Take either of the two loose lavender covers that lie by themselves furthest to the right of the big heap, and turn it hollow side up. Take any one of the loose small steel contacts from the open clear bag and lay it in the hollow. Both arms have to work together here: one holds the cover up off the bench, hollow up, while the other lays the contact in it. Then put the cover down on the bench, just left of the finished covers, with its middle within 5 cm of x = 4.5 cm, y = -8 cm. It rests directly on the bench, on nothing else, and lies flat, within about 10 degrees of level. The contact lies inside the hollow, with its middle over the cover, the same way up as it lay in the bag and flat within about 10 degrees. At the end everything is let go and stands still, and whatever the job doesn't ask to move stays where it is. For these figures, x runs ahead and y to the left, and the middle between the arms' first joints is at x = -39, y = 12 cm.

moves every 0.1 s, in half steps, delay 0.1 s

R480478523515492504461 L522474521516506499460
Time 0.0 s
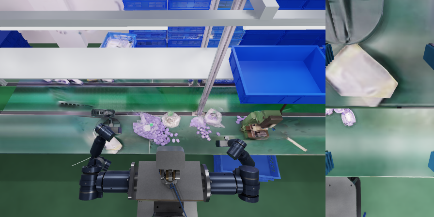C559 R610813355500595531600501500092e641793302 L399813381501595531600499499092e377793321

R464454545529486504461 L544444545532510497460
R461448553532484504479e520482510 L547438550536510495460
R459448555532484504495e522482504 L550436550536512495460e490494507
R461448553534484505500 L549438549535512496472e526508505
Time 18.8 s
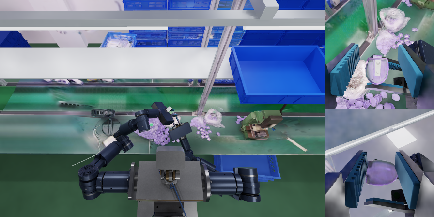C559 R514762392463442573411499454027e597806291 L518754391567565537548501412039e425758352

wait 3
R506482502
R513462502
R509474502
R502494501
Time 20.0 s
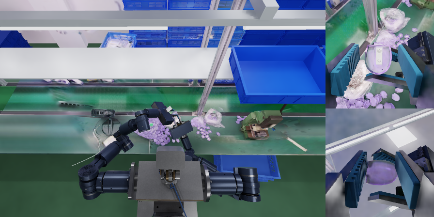C559 R516757393463442573411499454027e597806291 L518754391567565537548501412025e425758352

L500500500500500500490
L500500500500500500490
L502500501500500500490
hold
hold
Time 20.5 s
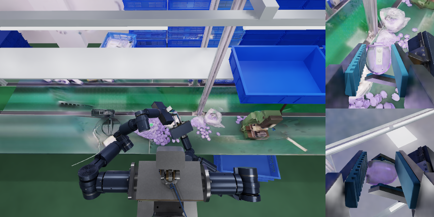C559 R516757393463442573411499454027e597806291 L518754391567565537548500412025e425758352

hold
hold
R500500500500500500528
R500500500500500500528
R500500500500500500514
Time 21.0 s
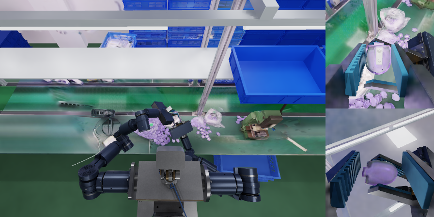C559 R516757393463443573411499454055e597806291 L518754391567565537548500413025e425758352

hold
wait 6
L498476499
L500450500
L500464500
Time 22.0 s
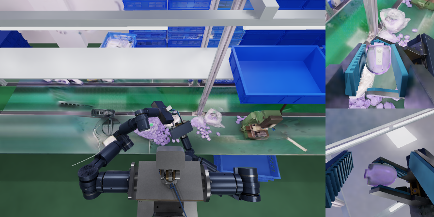C559 R516757393463443573411499454055e597806291 L518749391567565537549501413025e425756353

L500490500
hold
hold
R516510499498502499500e508502489
R556536492493506500500e532508464
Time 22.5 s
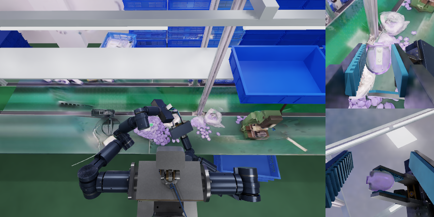C559 R517758393463443574411498454055e600806288 L518747391567565538548501413025e426753354

R603564479488512499500e565510433
R640582462486514499500e591504408
R665584443484514498500e611488385
R668570426485514494500e621468378
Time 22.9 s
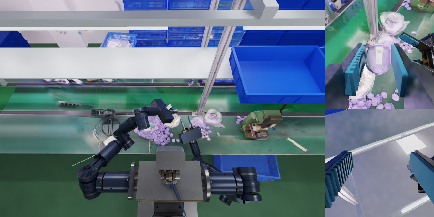C559 R545773385471451582407494464055e616805271 L518747391567565538548501413025e426753354

R659552411486512492500e624444378
R642524406487506490500e621426388
R615502413490502490500e608414406
R583488429493498492500e586418435
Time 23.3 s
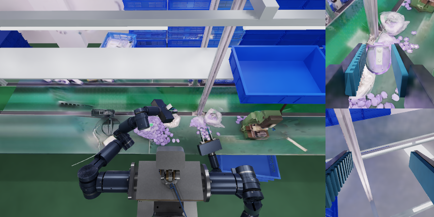C559 R578778365473460588405498469055e640792248 L518747391567565538548501413025e426753354

R555482446495496494500e566430455
R528488469496498495500e538456476
R508496489e513484492
hold
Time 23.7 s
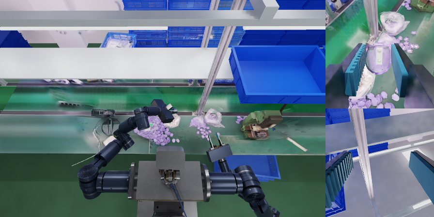C559 R583776359471463588405499468055e649783242 L518747391567565538548501413025e426753354

hold
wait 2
L505506504e501506498
L518530516497496498490e506520492
L536560532494492495490e510538483
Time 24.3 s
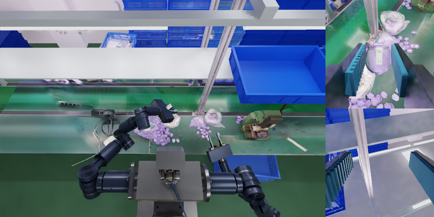C559 R583776359471463588405500468055e649782241 L519750393566565538550499413025e427756352

L548590543492492494490e516552475
L555618546492490494490e519564464
L560644540495490496490e523570455
L561666528498492499490e527572448
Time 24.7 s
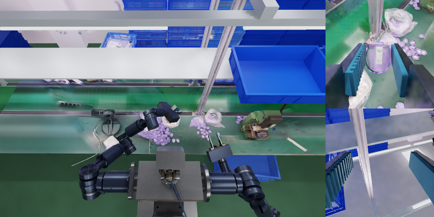C559 R583776359471463588405500468055e649782241 L531775403566564540556493417025e431767345

L560680510e527570440
L557682487502500504490e528566436
L558676463504504505490e530558433
L555660443506510505490e526550435
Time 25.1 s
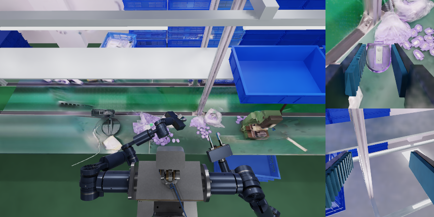C559 R583776359471463588405500468055e649782241 L544817399564565541556497417025e437782331

L549638431506512505490e520542440
L539610434505512504490e517530450
L530578443503510500490e512522461
L519544462503506500490e506514475
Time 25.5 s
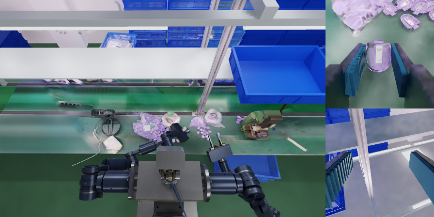C559 R583776359471463588405500468055e649782241 L552838388566565538550500413025e440788323

L508516483e504504491
L502502497
hold
hold
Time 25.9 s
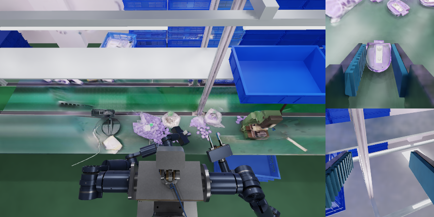C559 R583776359471463588405500468055e649782241 L553840385566565538549501413025e441789320

hold
L500502500
L500504500
L500504500
L500506500
L500506500
L500504500e510502487
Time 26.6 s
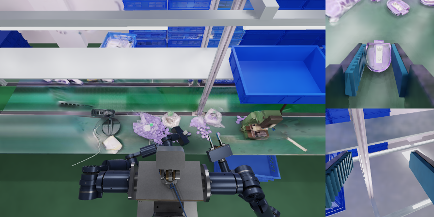C559 R583776359471463588405500468055e649782241 L553841386567564538548501412025e441789320

L500504500e510502487
L501506498
L500500500
L500500500
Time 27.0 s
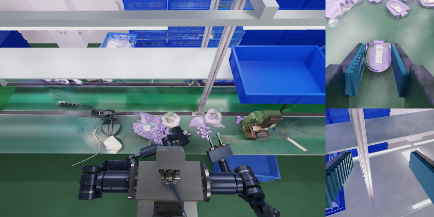C559 R583776359471463588405500468055e649782241 L553841386567564538549501413025e442789319

hold
L500500500
L497498500
hold
L498502499500500500516
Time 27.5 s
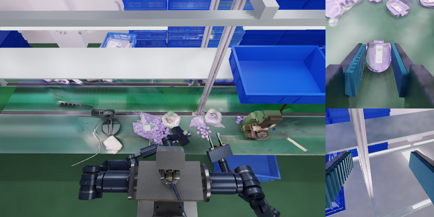C559 R583776359471463588405500468055e649782241 L553840386567564538549501413025e442789319

L500500500500500500516
L500500500500500500505
hold
hold
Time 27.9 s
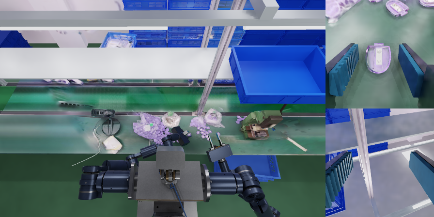C559 R583776359471463588405500468055e649782241 L553840385567564538549501413040e441790319

hold
L486464492
L474430485
L473420482
L469424482
L483456490
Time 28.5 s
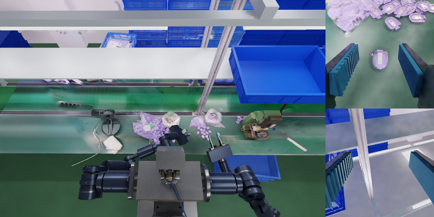C559 R583776359471463588405500468055e649782241 L547824382567564538549501413040e438792318

L495492496e504504491
Le507502490
hold
hold
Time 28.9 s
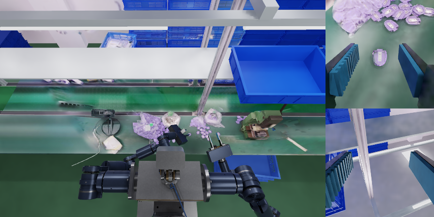C559 R583776359471463588405500468055e649782241 L546823382567564538549501413040e437793317

hold
hold
hold
hold
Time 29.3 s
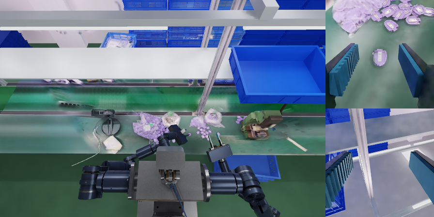C559 R583776359471463588405500468055e649782241 L546823382567564538549501413040e437793317

hold
hold
hold
hold
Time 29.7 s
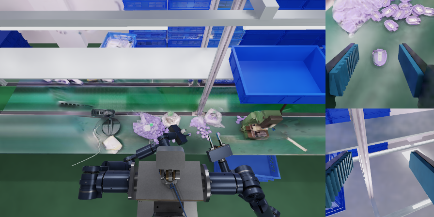C559 R583776359471463588405500468055e649782241 L546823382567564538549501413040e437793317

hold
hold
hold
hold
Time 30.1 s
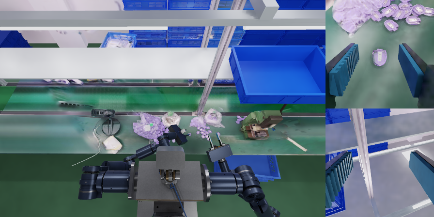C559 R583776359471463588405500468055e649782241 L546823382567564538549501413040e437793317

done
